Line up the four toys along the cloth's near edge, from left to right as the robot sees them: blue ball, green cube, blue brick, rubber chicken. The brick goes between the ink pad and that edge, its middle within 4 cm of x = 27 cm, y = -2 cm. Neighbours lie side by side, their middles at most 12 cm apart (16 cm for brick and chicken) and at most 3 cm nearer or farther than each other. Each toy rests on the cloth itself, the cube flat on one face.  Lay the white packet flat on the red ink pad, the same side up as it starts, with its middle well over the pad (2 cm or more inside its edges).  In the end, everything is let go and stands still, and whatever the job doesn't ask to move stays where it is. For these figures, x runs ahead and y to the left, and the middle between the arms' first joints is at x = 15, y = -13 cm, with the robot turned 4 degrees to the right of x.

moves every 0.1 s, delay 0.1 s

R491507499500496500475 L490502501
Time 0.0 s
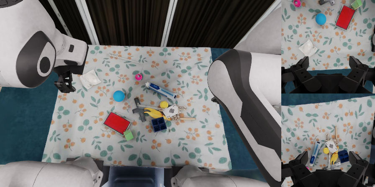C568 R565634308498600503491503400085e558554187 L441636317501600503490503401085e432554197

R483513498500491500475 L480504501500498500500
R467525496500481499479 L461507503500496500500
R455536494500472499488 L444511504499495501500
R445545492500464499500 L428515505499494501500
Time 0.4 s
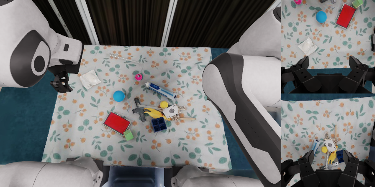C568 R560637308499600503501503400061e559554188 L436636317501600503494503400085e432553197

R440549490500458499500 L419519505498492501500
R440549489500455500500 L414522506498491501500
R442548488500453500500 L413523507497490501500
R444546486499452501500 L414522508497491501500
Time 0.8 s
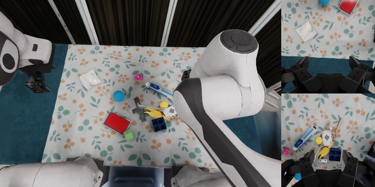C568 R544649305501600503541502409059e564553190 L414639318501600503504503400085e433552200

R446545485499452501500 L416520510497491501500
R447544482498452501500 L423518510497493501500
R447544481498452500500 L430517510496494502500
R447544478498452500500 L442515509496496502500
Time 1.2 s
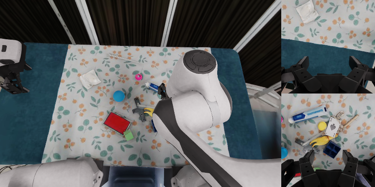C568 R529661300501600503579501438059e568550197 L391644319502600503514503401085e432549209

R446545476498453500500 L452513508496498502500
R445546472498453500500 L468510507497500502500
R444547469498452500500 L479507505
R442548465498453500500 L488505503
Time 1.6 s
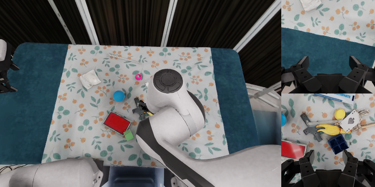C568 R513672294501600503598500482059e567547208 L379646321501600501518501402085e430547217

R441549462497455500500 L491504502
R444545463497461500500 L492504501
R449541465497467500500 L493504501
R457533472497475501500 L493504500
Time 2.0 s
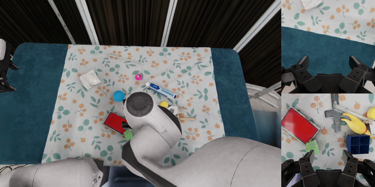C568 R497684283501600502597499525059e561545219 L378647321501600501518501402085e430546219

R462526478497481501500 L495503500
R474518487497488501500 L497502500
R484512494498493501500
R491508498498497501500
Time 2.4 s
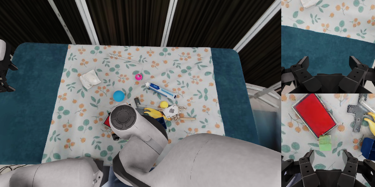C568 R488690276501600501590499543059e553545226 L377648321500600500517500401085e430546220

R494506499
R495505499
R495504499
R496504499
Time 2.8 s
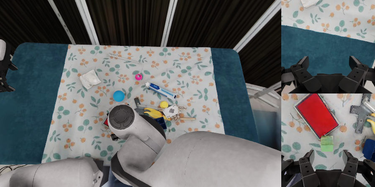C568 R487690276501600501590499544059e552545227 L376648321500600500517500401085e429546221

R497503498
R498502498
R499501499
hold
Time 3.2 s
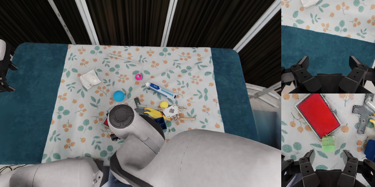C568 R487692276500600500590500544059e550546228 L376648321500600500517500401085e429546221

hold
hold
R500509500
R501519501
R501529500
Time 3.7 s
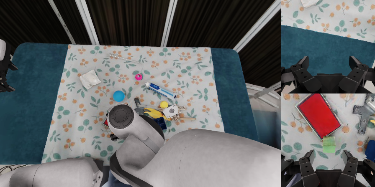C568 R486692276500600500590501544059e549546229 L376648321500600500517500401085e429546221

R503536500
R504536500
R504533501
R504526503
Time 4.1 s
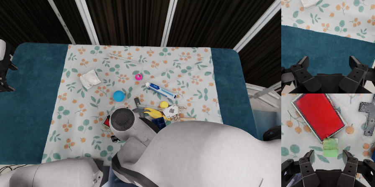C568 R486701275499600499589501545059e543548236 L376647321500600500517500401085e429546221

R503520505
R502512506
R502506507
R502502506
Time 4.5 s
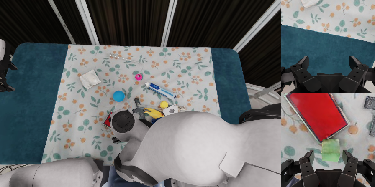C568 R486706275499600499589501546059e538550241 L376647321500600500517500401085e430546220

R502501506
R503500506502501499460
R503500505502501499460
R503501504501501499460
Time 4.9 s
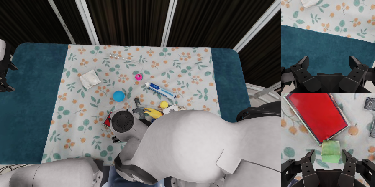C568 R486707275500600499589501546051e537550242 L377647321500600500517500401085e430546220

R502501503500501500460
R501501501500501500464
R501501500500500500468
R500501500500500500468
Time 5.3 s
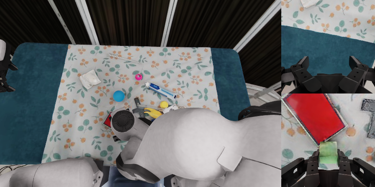C568 R486707276500600500590500545032e537550242 L377648321500600500517500401085e430546220

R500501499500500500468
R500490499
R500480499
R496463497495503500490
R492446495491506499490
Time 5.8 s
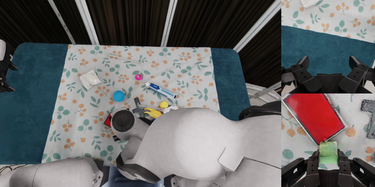C568 R486706277500600500590500544032e538550241 L377647321500600500517500401085e430546220

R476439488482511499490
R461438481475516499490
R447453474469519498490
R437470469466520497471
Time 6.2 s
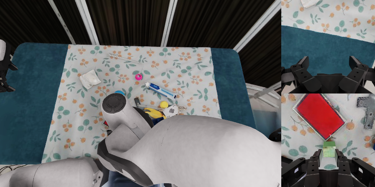C568 R481692275502599484596503529024e543547235 L377647321500600500517500401085e430546220

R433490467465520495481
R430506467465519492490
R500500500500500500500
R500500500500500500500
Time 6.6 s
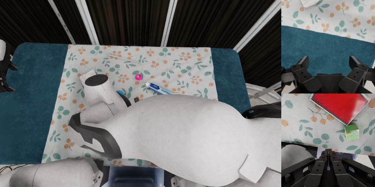C568 R466688269500591458600504509001e538550242 L377647321500600500517500401085e430546220

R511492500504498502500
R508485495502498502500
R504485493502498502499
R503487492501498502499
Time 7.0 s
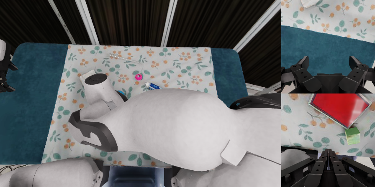C568 R466689271501591458600503508001e535551244 L377647321500600500517500401085e430546220

R503489492
R503490492
R502491492
R501493493
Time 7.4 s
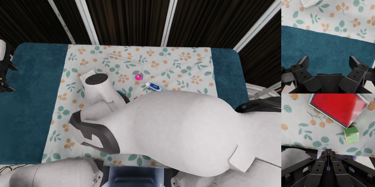C568 R467688271501591459600503508001e537550243 L377647321500600500517500401085e430546220

R499495493
R499498495
R498500497
R498501498
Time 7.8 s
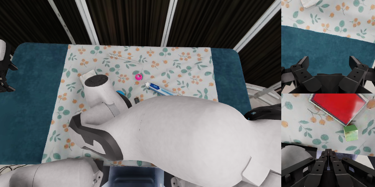C568 R467686270501592460599504510001e538549241 L377647321500600500517500401085e430546220

R498501499
R498501499
hold
R499501501
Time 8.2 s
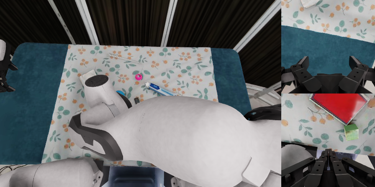C568 R467686269500591460599504510001e538549241 L377647321500600500517500401085e430546220

R499501501
R499501502
R499501502
R508504504500500500540
R517506505500500500540
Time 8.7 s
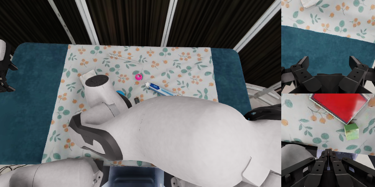C568 R467686269500591459599504509003e538549241 L377647321500600500517500401085e430546220

R528508507497493498540
R535510507495486497540
R536509508493480496539
R534510509492478495530
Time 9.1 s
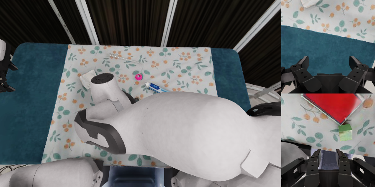C568 R474688270504589455599504516036e538550242 L377647321500600500517500401085e430546220

R529509510493480495521
R524508511494482496512
R516506510497488497500
R510504508499492497500
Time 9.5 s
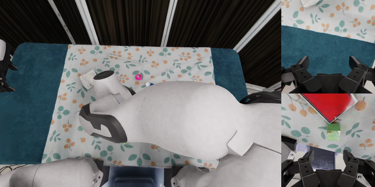C568 R482690270514585450594504533062e537551246 L377647321500600500517500401085e430546220

R506502507500495498500
R504500507501497498500
R504500507502497498500
R504500507502498498500
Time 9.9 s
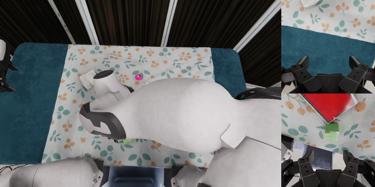C568 R483691271517584449593504537062e536552247 L377647321500600500517500401085e430546220

R504500505
R503500503
R502501502
hold
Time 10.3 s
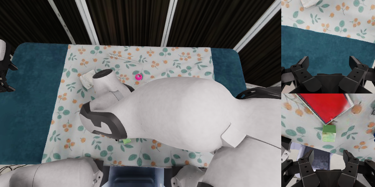C568 R484691272518585450592503539062e536552248 L377647321500600500517500401085e430546220

hold
hold
hold
hold
hold
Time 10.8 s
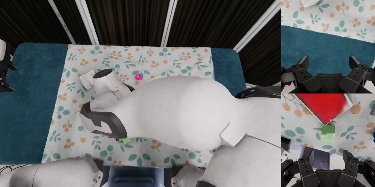C568 R484691273519585450592502538062e536552248 L377647321500600500517500401085e430546220

R498511500
R497522501500500499500
R497534501500500498500
R497542501500501498500
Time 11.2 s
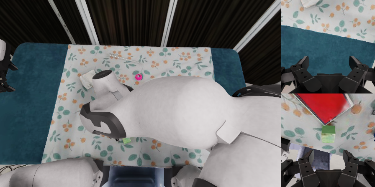C568 R484693272520584450592501538062e534553249 L377647321500600500517500401085e430546220

R497543500
R497539499
R497531499
R497523500
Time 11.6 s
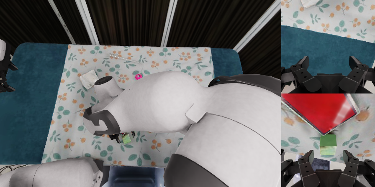C568 R485704271521583448593500538062e529558256 L377647321500600500517500401085e430546220

R497514501
R497508502
R497505503
R497503503
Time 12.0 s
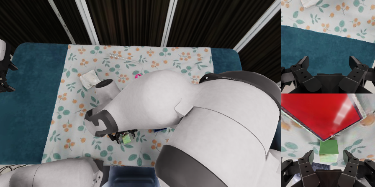C568 R485708270521583448593500537062e527560258 L377647321500600500517500401085e430546220

R498503503502500501460
R499503502502500501460
R500502501501500500460
R501502500501499500460
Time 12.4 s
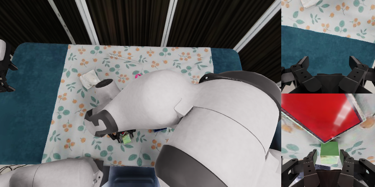C568 R484708271520584449593500537043e527560258 L377647321500600500517500401085e430546220

R501501499500499500461
R501501499500500500468
R501501499500500500468
R501501499500500500468
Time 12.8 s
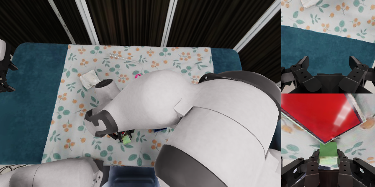C568 R484708271521584449593500538032e527560258 L377647321500600500517500401085e430546220

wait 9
R501490499
R501479499
R495460497500504500490
R490441496501507500490
R468432490501516500490
R448430483500523501490
R434448477499526501490
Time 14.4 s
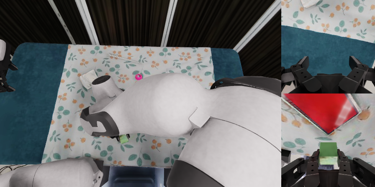C568 R479699271517585450595499530032e530556253 L377647321500600500517500401085e430546220

R427467475497526501490
R433492478496521500490
R439511483496517500490
R452527490496512500490
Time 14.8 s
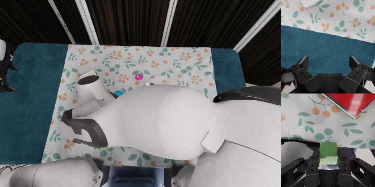C568 R461691264505586449600499508032e530554249 L377647321500600500517500401085e430546220

R462536495496508501490
R472535499496505501490
R478532501496504501490
R481522502496503502490
